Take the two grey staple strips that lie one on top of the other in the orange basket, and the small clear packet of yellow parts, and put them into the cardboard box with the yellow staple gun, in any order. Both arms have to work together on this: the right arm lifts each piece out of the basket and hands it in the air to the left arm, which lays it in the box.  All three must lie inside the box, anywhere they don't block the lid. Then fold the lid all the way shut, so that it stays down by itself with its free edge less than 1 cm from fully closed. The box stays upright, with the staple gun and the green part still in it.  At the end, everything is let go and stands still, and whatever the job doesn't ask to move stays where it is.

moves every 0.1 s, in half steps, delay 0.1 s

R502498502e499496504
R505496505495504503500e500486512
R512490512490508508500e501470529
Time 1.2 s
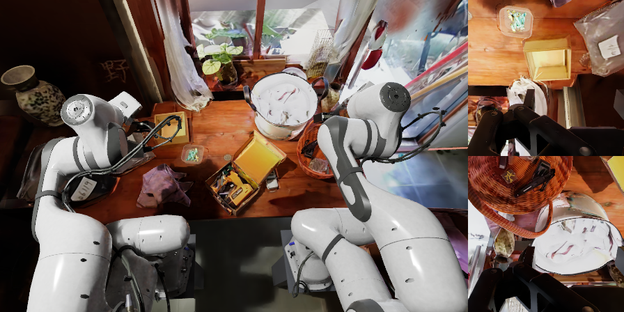C560 R588679390496587550400499494088e582636240 L422681382500588548400502496088e443636234

R523484522485512516500e502450549
R535478534478518521500e503428576
R545474546473522526500e503410602
R554474560467528529500e504396629
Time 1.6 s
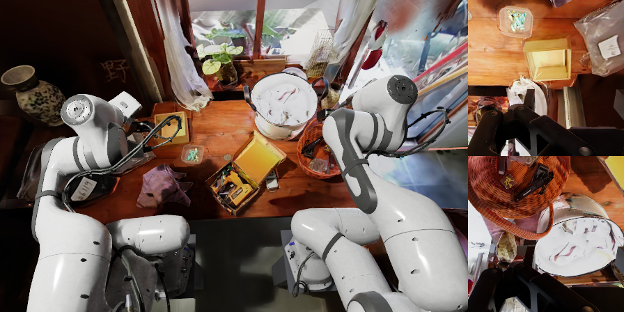C560 R591677392492589544400491501088e583630245 L422681382500588548400502496088e443636234

R567478572462532532500e505390655
R577482584458536533500e508392678
R589490595456538533500e512398701
R598498600454540531500e515412718
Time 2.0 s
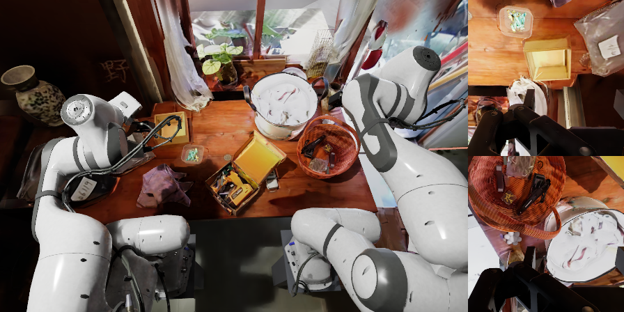C560 R601675399484594531404477519088e584619263 L422681382500588548400502496088e443636234

R605508606452542528500e517430730
R609518606453544526500e519450739
R611528607453544522500e523472742
R610536602454542520500e525496742
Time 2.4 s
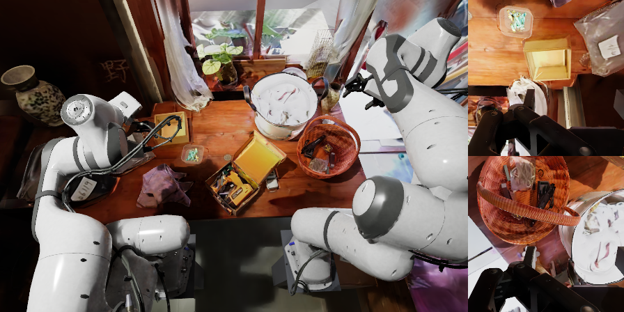C560 R616677411476596515414472543088e586610291 L422681382500588548400502496088e443636234

R607544598455540516500e528518736
R602548593457536513500e532538725
R592554587458534509500e534556711
R579556581461530505500e533568695
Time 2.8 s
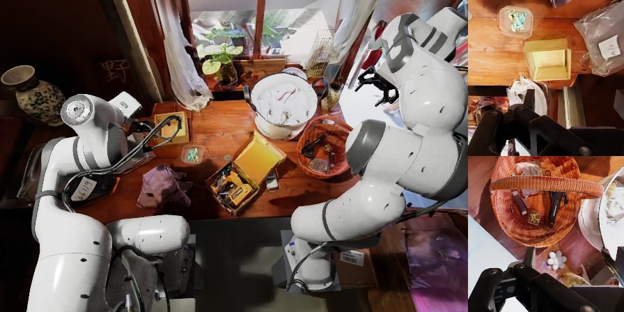C560 R631686422470595499426477564088e590612319 L422681382500588548400502496088e443636234

R569554573463526502500e529576673
R556552565467522500500e526580653
R545546557472518499500e522578630
R536538547476514498500e520572605
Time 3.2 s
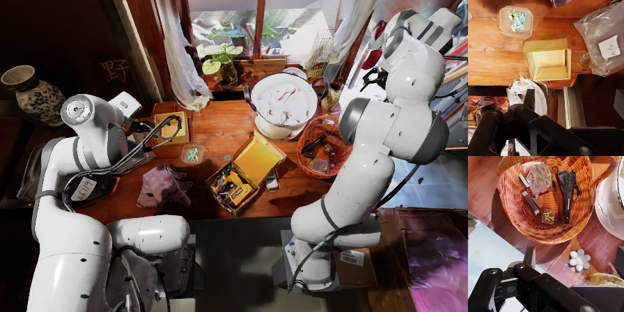C560 R640696429468594487434488574088e594621340 L422681382500588548400502496088e443636234

R526526537482512499500e516560582
R518512527486510498500e512546557
R511500520492508499500e508530536
R504490513496506499500
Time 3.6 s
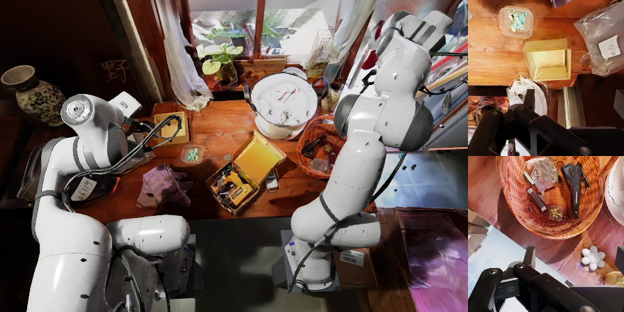C560 R644702433469593480436495577088e595627350 L422681382500588548400502496088e443636234

R500486510
R499486508
R497488506
R499492506
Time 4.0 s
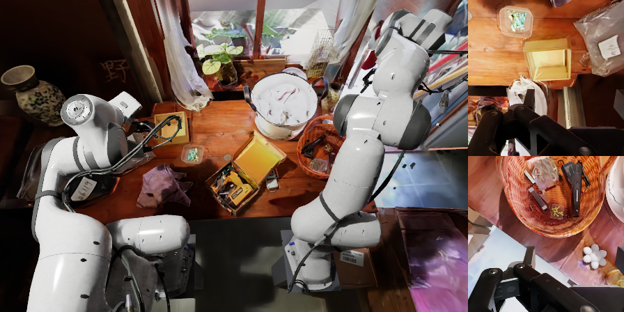C560 R644700433469593480437495578088e596628351 L422681382500588548400502496088e443636234

R499496504
hold
hold
hold
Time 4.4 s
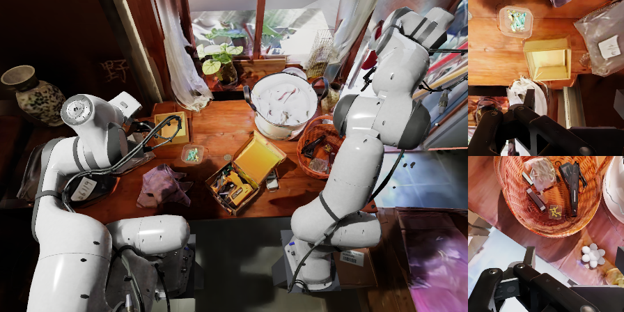C560 R644700434468593480438496579088e596629352 L422681382500588548400502496088e443636234

hold
hold
hold
hold
R494510497500500500460
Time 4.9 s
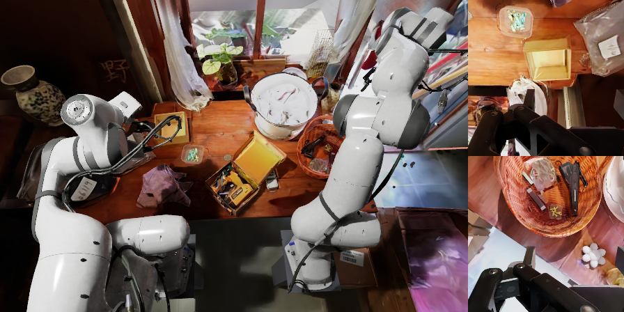C560 R644700434469593480438496579088e596629352 L422681382500588548400502496088e443636234

R491522494500500500460
R480550488502502500463
R473576481502504498474
R475568481502504498484
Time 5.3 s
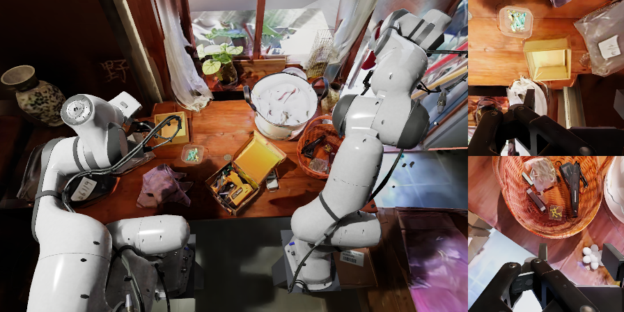C560 R643704434469593480438496579054e595629352 L422681382500588548400502496088e443636234

R468572474504506501495
R464570471504506499500
R461574469506506499500
R457580466506504499500
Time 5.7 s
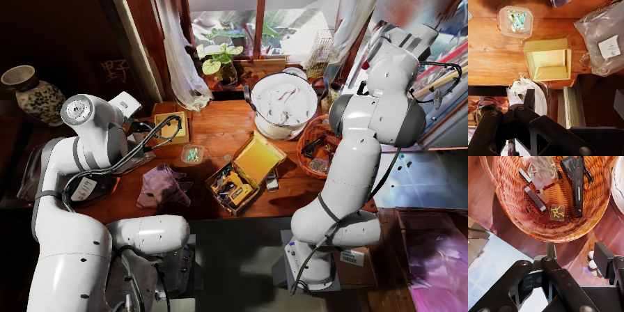C560 R640716432469593480440498580048e593628352 L422681382500588548400502496088e443636234

R454586463506504501500
R453584465506504501500
R453586465506502501500
R453586467506500501500
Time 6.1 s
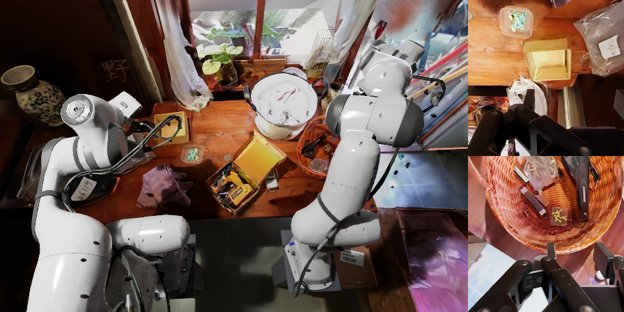C560 R637728430469593480442498581048e591627351 L422681382500588548400502496088e443636234

R453584469508500501500
R452586471508498501500
R452588473508496501500
R454586474506496501500
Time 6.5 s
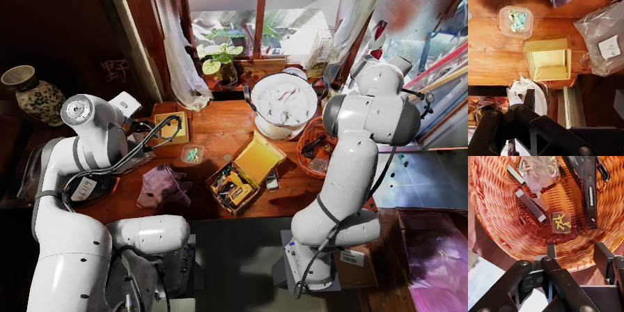C560 R631742426469593481444498583048e588627352 L422681382500588548400502496088e443636234

R453590476506494501500
R457592476506494501500
R463588479506492501500
R467580480506492501500
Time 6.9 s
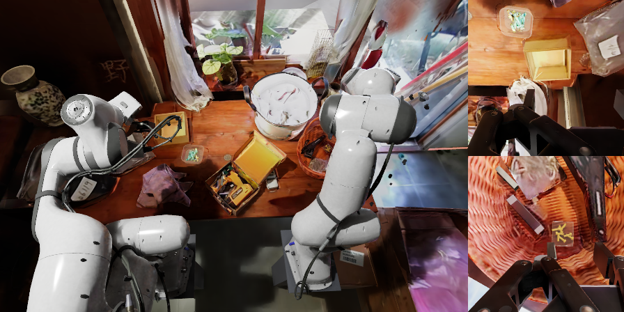C560 R626754423468593482445497583048e587629354 L422681382500588548400502496088e443636234

R473568483506492501500
R476558486506492499500
R478548488506492499500
R480540488506492499500
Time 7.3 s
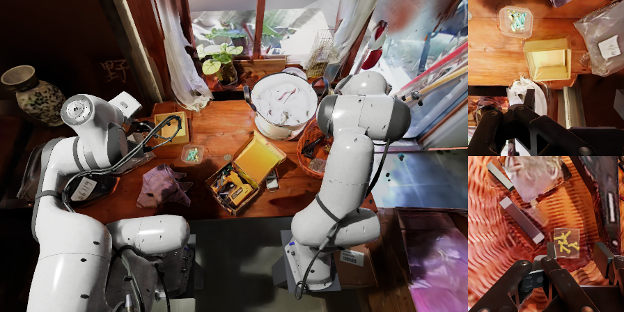C560 R623763422468593482445498583048e586631356 L422681382500588548400502496088e443636234

R480534488506492501500
R482530489506492501500
R483528491506492501500
R485524491506492501500
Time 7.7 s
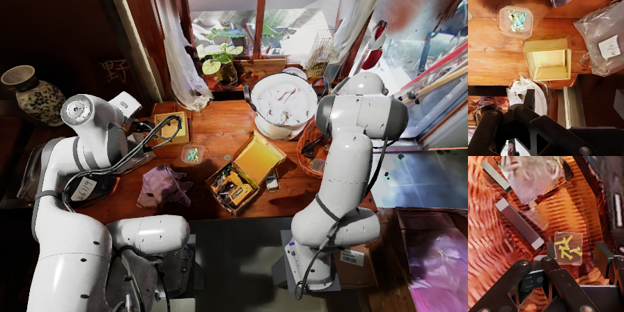C560 R622766421468593482445497583048e586632357 L422681382500588548400502496088e443636234

R485524491506492499500
R485524491506492499500
R485520491506492501500
R487516492506492501500
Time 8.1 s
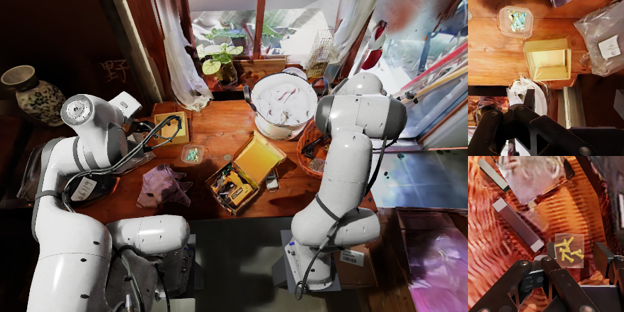C560 R621768421468593482445497583048e586632358 L422681382500588548400502496088e443636234

R489514492506492501500
R489512494506492499500
R489510494506492499500
R489510492506492501500
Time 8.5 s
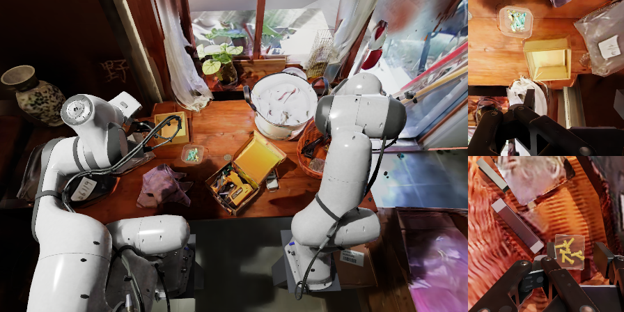C560 R621769421469593482444497583048e586633358 L422681382500588548400502496088e443636234

R489506492504494501500
R493502495
R496496497
R498492498
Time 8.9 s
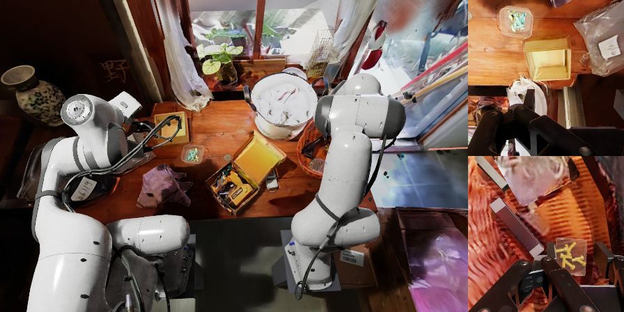C560 R620771420469593482442496581048e586633358 L422681382500588548400502496088e443636234

R498490500
R498490500
R498494500
R500498498
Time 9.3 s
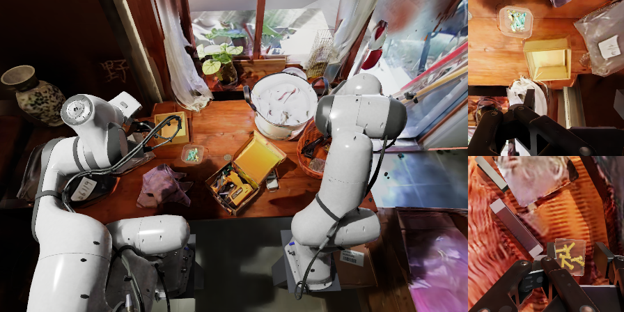C560 R620770420469594483442495581048e586632357 L422681382500588548400502496088e443636234

hold
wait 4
R498506498
R495510495
R497510495
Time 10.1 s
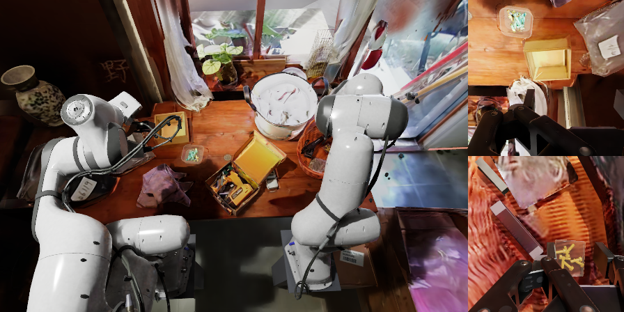C560 R619770420468593483442495581048e586631357 L422681382500588548400502496088e443636234

R496514497
R498514498
R498516500
R500518500
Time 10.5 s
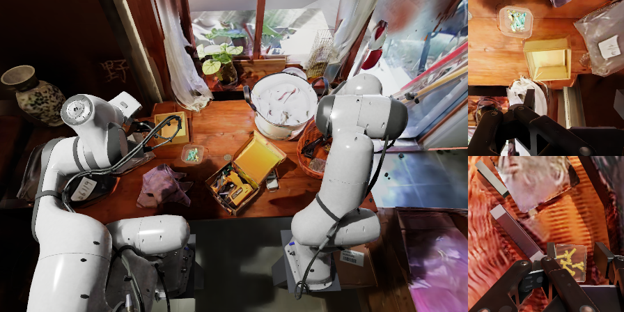C560 R619771419468593483442495581048e586632357 L422681382500588548400502496088e443636234

R502520502
R503520505
R503522505
R505524505
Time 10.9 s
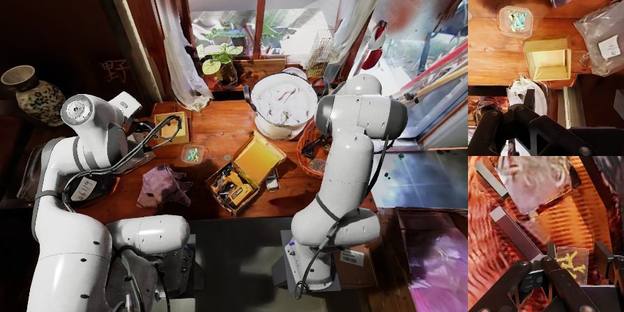C560 R618772418469593483442495581048e586632357 L422681382500588548400502496088e443636234

R505526505
R505526505
R505524507
R505520507
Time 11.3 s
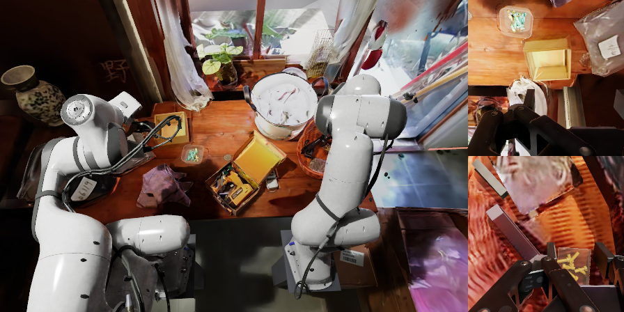C560 R618773418469593483442495581048e586632358 L422681382500588548400502496088e443636234

R505516507
R505516507
R505516507
R505514507
R503512507
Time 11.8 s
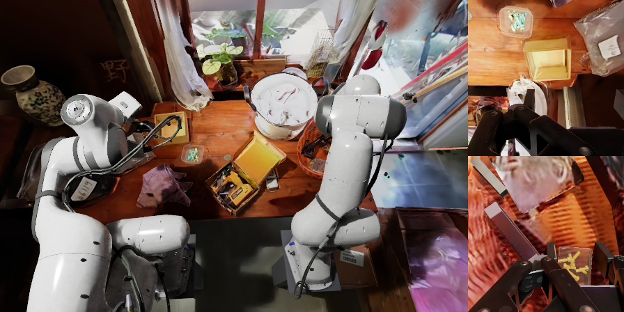C560 R619774418468593483442495581048e586633358 L422681382500588548400502496088e443636234

R501510506
R500500500
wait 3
R500500500500500500460
R500500500500500500460
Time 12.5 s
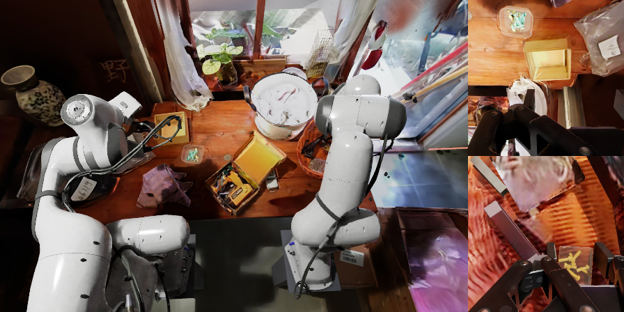C560 R619774418468593483442495581046e586633358 L422681382500588548400502496088e443636234

R500498500500500500460
R498494498500500500463
R498494498500500500463
R498494498500500500464
